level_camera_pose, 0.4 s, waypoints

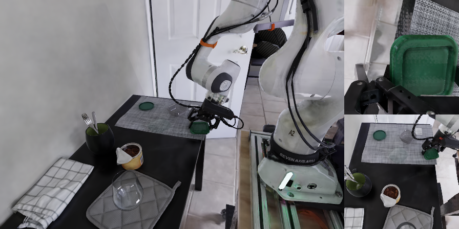R 101 572 742, -40 91 -9, -92 -39 6, 82. Camera 559, -2 54 84, 100 4 0
R525643436460591491408461506082

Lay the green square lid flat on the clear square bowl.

R530627437460591490408460504051
